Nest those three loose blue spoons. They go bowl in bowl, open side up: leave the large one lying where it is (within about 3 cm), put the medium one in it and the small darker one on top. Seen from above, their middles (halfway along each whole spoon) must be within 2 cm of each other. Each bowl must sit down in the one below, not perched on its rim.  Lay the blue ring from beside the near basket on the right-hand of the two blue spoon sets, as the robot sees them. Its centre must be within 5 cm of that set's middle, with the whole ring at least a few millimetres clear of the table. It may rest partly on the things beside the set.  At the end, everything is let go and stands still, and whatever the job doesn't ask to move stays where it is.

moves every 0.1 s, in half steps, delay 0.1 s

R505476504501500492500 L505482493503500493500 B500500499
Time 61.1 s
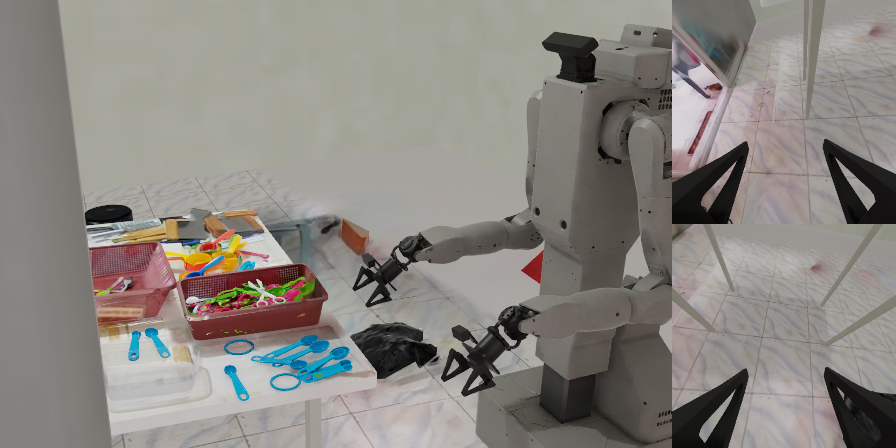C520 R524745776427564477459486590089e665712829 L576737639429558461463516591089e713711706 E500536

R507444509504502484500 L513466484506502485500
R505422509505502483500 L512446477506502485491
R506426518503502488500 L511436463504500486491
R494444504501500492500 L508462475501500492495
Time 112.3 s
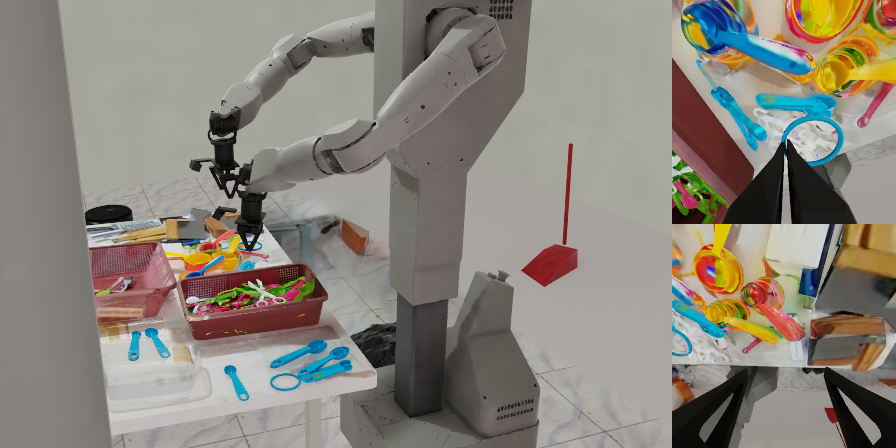C520 R422668799500600500462500593089e472580888 L445691739491600501511500599003e523602666 E509554

L501520498500500496497
L502516504
L498516503
L499516502
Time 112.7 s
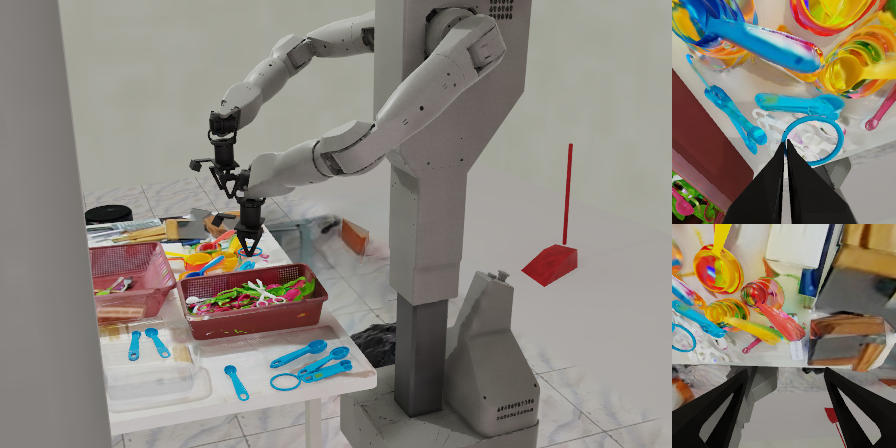C520 R422668799500600500462500593089e472580888 L445695738493600501511499599003e523603668 E509554

L500514500499500497497
L500508500
hold
hold
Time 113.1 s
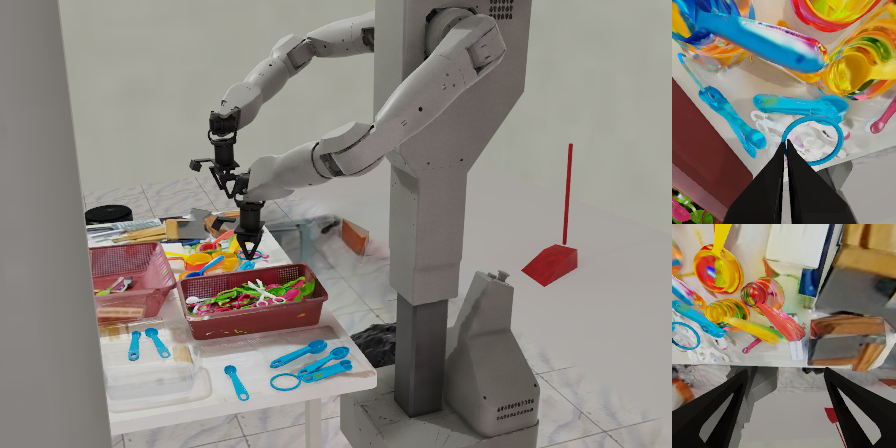C520 R422668799500600500462500593089e472580888 L445697738494600501511500599003e522604669 E509554

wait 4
L498510499
L498516496
L499520495
L501514498
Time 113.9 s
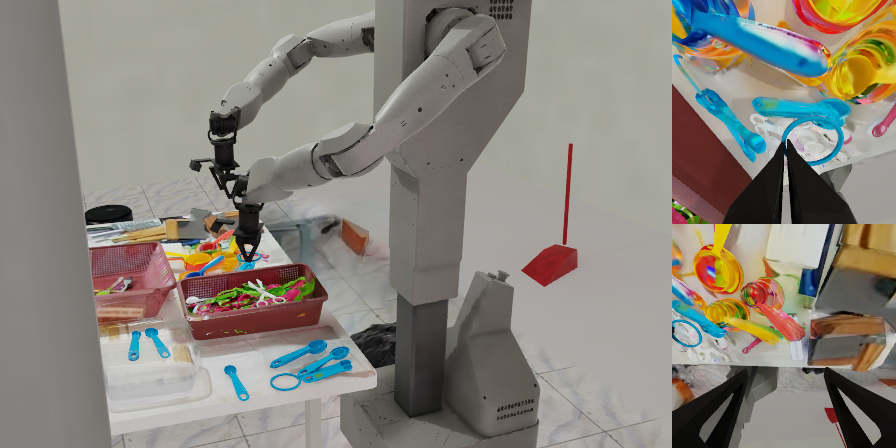C520 R422668799500600500462500593089e472580888 L444699738494600501511499599003e522605670 E509554

L500512500
L500512500e508514507
L501508498e509514505
L507514500
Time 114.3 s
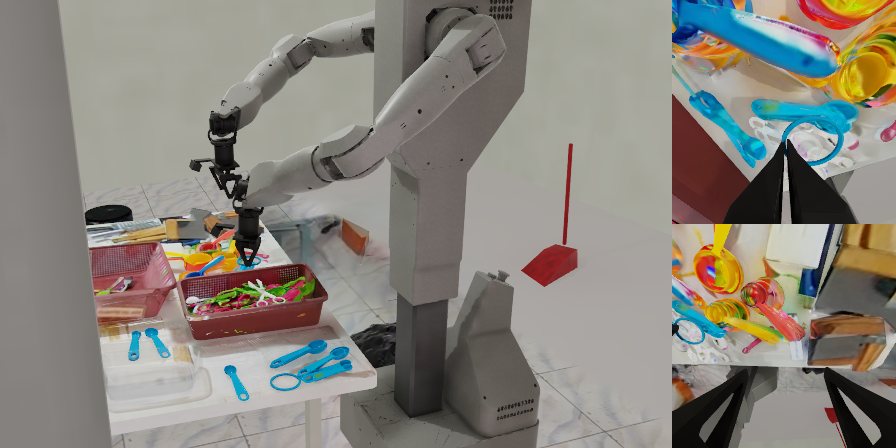C520 R422668799500600500462500593089e472580888 L444702738494600501511500599003e523607671 E509554

L503514499
L499508497
L498500499499498502514
L499498502499500502513
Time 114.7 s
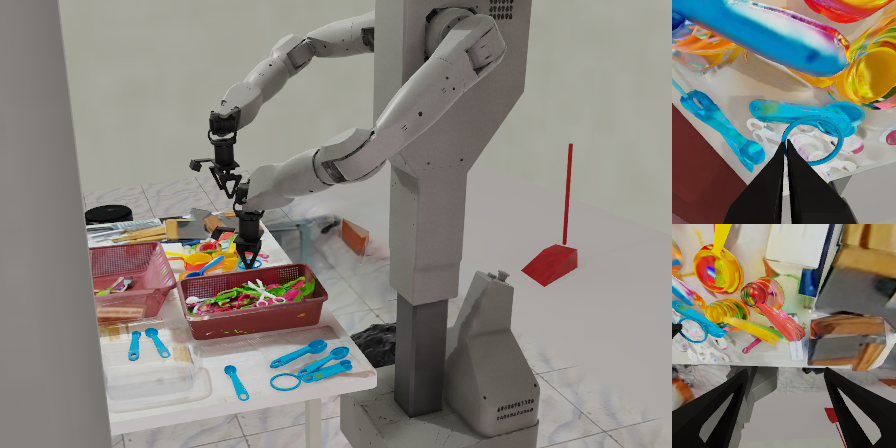C520 R422668799500600500462500593089e472580888 L445704738494600501511500599004e524608672 E509554

L502498501500500500510
hold
hold
hold
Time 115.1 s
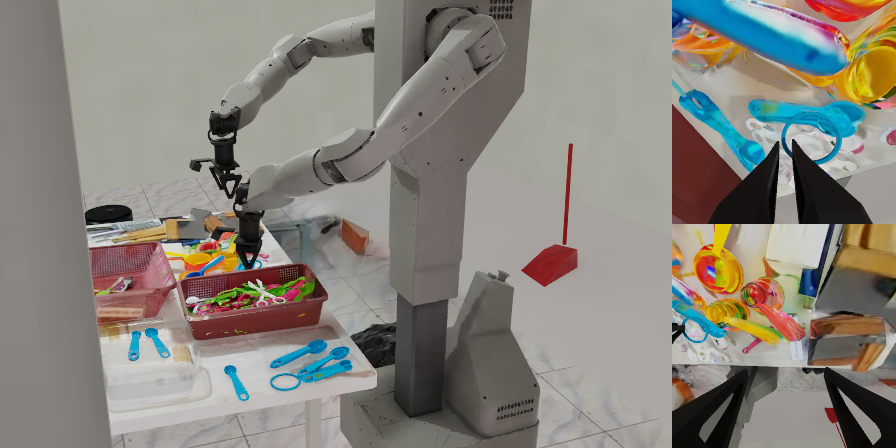C520 R422668799500600500462500593089e472580888 L445704738494600501511500599014e524608672 E509554

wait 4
L500488500
L500476500501500503500
L499446502502500508517
L499424497501500510517
L492406490500500512528
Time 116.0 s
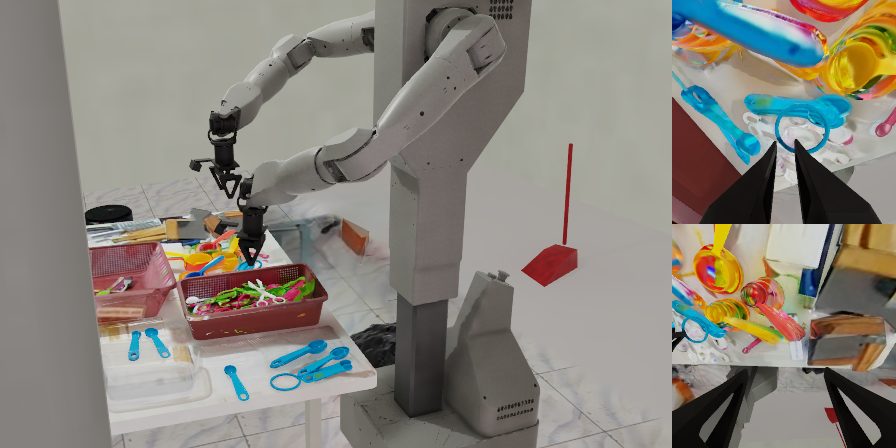C520 R422668799500600500462500593089e472580888 L446699740492600501512500599025e524607670 E509554

L490402489502500513520
L496438495502500508512
L501478494
L498498492
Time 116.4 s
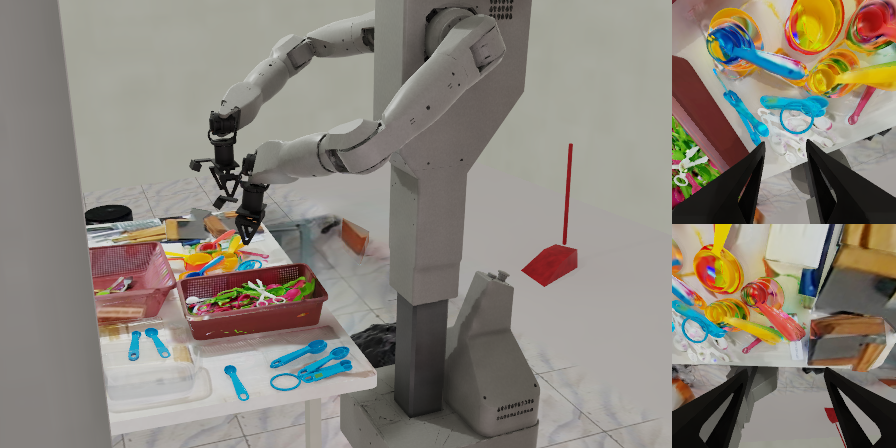C520 R422668799500600500462500593089e472580888 L444684739484599502512500599048e526601663 E509554

L504504498
hold
hold
hold
